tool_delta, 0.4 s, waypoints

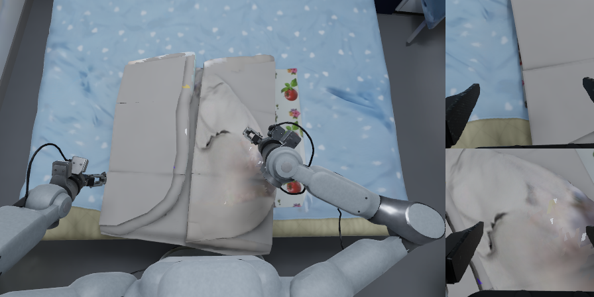R 158 1012 327, -11 87 48, 81 36 -47, 100. L -414 1027 208, -5 90 43, 98 12 -13, 97. Camera 1367, 4 96 27, 100 -4 0

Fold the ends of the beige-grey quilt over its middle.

R494512500498497498501 L500500500500500500499
